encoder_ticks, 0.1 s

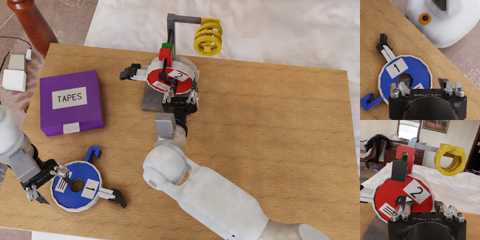R joints -13 79 -41 85 56 -18 66, 686 42 227, 97 -1 -25, 4 -98 18, 47. L joints -56 -15 102 -106 -12 -15 74, 333 321 150, -17 -21 -96, -78 63 0, 67. Camera 151 -32 1072, 44 7 -90, 17 -99 0
1901,2949,1583,3010,2686,1840,2797,47,1415,1882,3207,842,1907,1883,2890,67

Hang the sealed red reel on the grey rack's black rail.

1908,2947,1563,2999,2694,1858,2800,5,1415,1882,3207,842,1907,1883,2890,68
